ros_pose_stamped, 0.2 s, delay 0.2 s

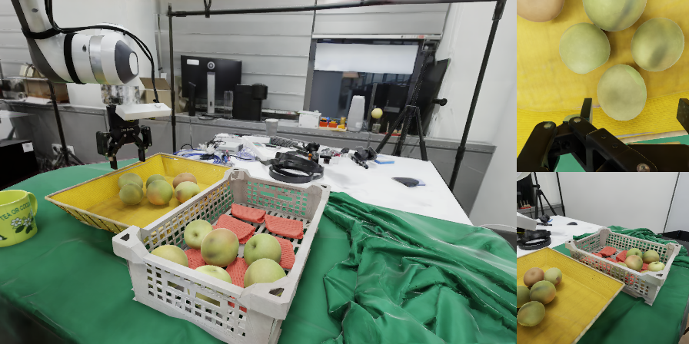R 565 312 114, 1 2 -100, -100 9 -1, 82. Camera 93 -297 357, 86 38 -34, 42 -91 5
pose: {position: {x: 0.5651, y: 0.3118, z: 0.1140}, orientation: {x: -0.674, y: 0.739, z: 0.004, w: 0.010}}
gripper: {position: 0.0820}

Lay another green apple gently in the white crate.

pose: {position: {x: 0.5715, y: 0.3248, z: 0.0981}, orientation: {x: -0.673, y: 0.740, z: 0.000, w: 0.001}}
gripper: {position: 0.0823}
